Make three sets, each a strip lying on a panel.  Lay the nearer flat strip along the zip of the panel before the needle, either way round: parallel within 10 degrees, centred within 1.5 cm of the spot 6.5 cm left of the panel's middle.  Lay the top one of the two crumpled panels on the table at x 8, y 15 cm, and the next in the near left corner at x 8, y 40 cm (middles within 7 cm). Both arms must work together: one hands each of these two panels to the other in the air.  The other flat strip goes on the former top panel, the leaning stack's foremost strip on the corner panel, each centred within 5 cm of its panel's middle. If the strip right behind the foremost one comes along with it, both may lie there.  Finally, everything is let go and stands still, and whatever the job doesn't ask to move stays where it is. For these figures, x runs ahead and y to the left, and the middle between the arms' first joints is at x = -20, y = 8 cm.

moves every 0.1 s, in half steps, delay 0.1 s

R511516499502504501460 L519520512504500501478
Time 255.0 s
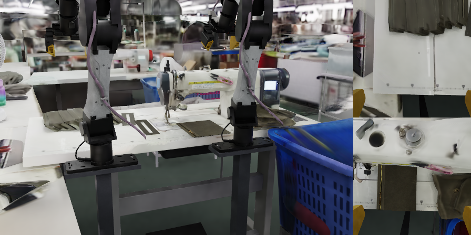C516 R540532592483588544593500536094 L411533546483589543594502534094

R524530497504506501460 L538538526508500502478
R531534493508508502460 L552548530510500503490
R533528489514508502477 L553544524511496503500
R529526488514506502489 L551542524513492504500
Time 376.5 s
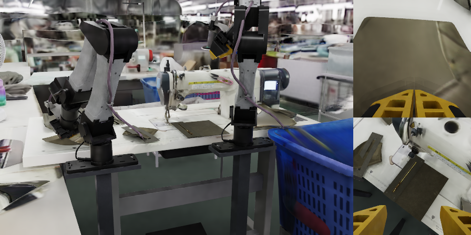C516 R535538573446575537558501582050 L405603539470574561571475565000

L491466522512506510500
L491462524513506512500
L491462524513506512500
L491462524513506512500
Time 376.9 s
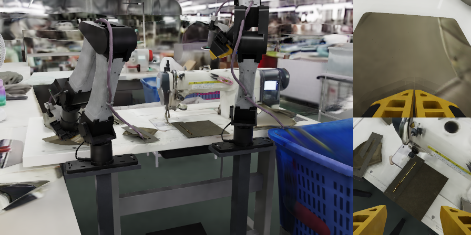C516 R535538573446575537558501582050 L405604539470574561571475565000

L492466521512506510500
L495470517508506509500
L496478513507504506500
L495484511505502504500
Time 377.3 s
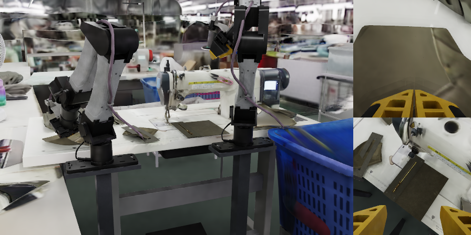C516 R535538573446575537558501582050 L404601540469570564573475563000

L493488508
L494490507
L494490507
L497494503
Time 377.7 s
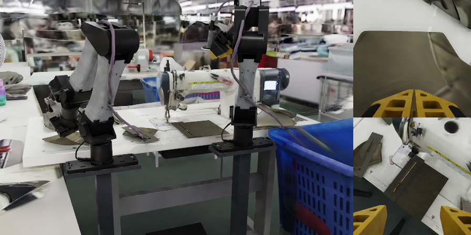C516 R535538573446575537558501582050 L404600541469569565574475562000

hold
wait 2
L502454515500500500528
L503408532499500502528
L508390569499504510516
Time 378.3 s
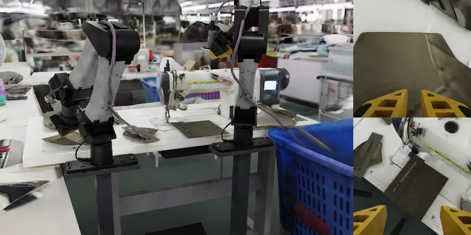C516 R535538573446575537558501582050 L405596543471571564575475561019

L514402592497506516500
L520456585490504514500
L517498570484500512500
L515516563483498514500
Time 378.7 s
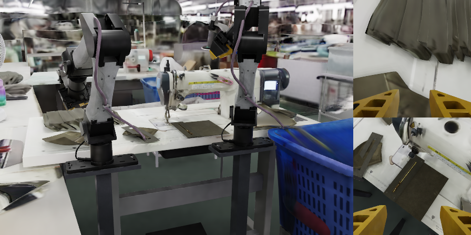C516 R535538573446575537558501582050 L410580559474567569583480551027

L503510545488496513500
L504504549492496514500
L506504556491500516500
L515506569489504516500
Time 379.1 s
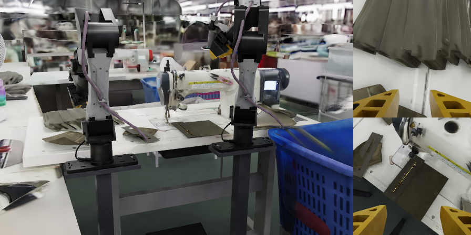C516 R535538573446575537558501582050 L414580570473569567587488548027

L508508550490500514500
L507508552489502516500
L509508559489504517500
L516512572488506519500
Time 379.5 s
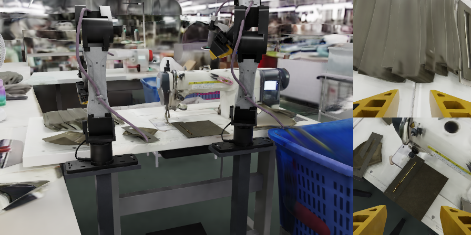C516 R535538573446575537558501582050 L417579581472570566590494544027

L510514551489504516500
L508518550489502516500
L508520559489502516500
L514526571489506516500
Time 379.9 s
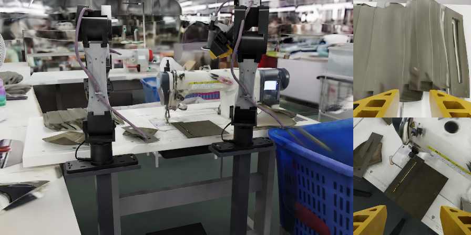C516 R535538573446575537558501582050 L421579593472569566592500539027

L508528548488504513500
L505534547488500511500
L502538557491498510500
L505546566491498510500
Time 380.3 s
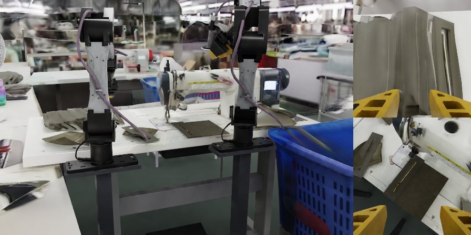C516 R535538573446575537558501582050 L423581604472569566594505534027

L505546547489498509500
L501542538491498508500
L498536535494496507500
L497538530492496506500
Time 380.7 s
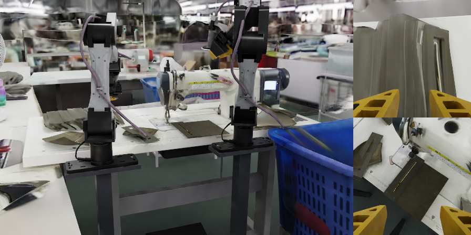C516 R535538573446575537558501582050 L425585614472570566594507533027

L499540525492496506500
L499538518493496504500
L498536514493496504500
L497534510493494504500
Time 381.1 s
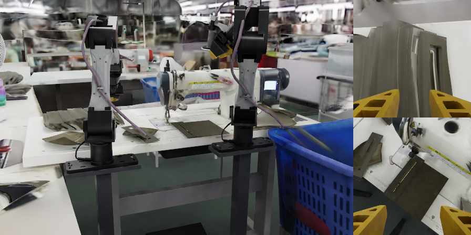C516 R535538573446575537558501582050 L425587619472570566594507533027

L499534510493494504500
L500534508493494504500
L498536508493494504500
L498536501491494503500
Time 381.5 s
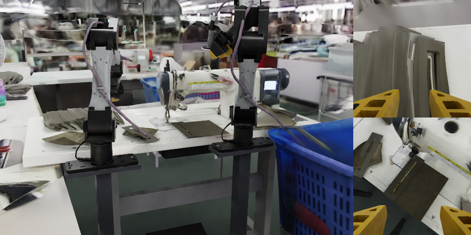C516 R535538573446575537558501582050 L426588623472569566594508532027

L497534497491494503500
L496530493493494504500
L496528493493494504500
L496530493493494504500
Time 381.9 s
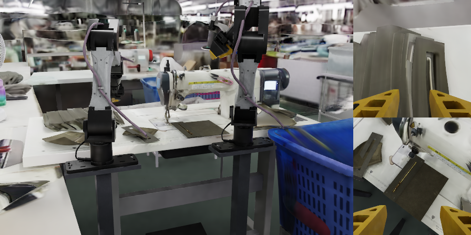C516 R535538573446575537558501582050 L426589624471569566594508533027

L498526493493496502500
L498516493496496501500
L497506497
hold
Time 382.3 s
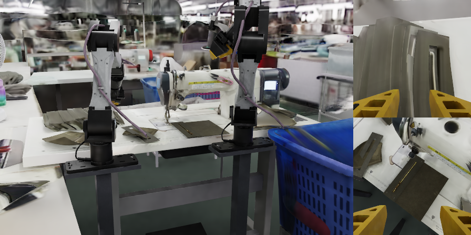C516 R535538573446575537558501582050 L426592623469571563593510534027

hold
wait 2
L502516499
L501528496
L501534496498502499500
